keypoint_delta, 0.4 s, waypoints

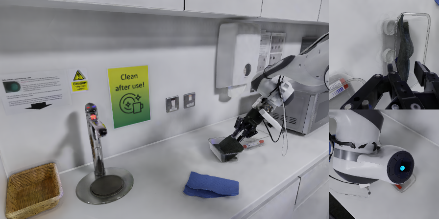R 342 450 896, -64 76 -13, -74 -65 -15, 33. Camera 533, -1 31 95, 100 2 0

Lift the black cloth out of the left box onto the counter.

R501497498505503501498497500
